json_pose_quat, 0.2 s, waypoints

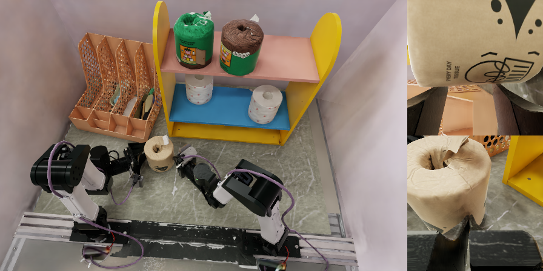R 284 72 68, 68 72 -9, 72 -69 -3, 0. L 311 191 65, 50 -85 -18, -25 5 -97, 55. Camera -127 -50 933, 52 1 -85, 7 -100 2
{"right": {"position": [0.284, 0.072, 0.068], "rotation": [0.278, -0.683, -0.281, -0.615], "gripper": 0.000}, "left": {"position": [0.311, 0.191, 0.065], "rotation": [0.110, -0.273, 0.717, -0.632], "gripper": 0.055}}

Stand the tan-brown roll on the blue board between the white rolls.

{"right": {"position": [0.278, 0.057, 0.113], "rotation": [0.281, -0.685, -0.247, -0.625]}, "left": {"position": [0.312, 0.161, 0.100], "rotation": [0.086, -0.272, 0.715, -0.638]}}
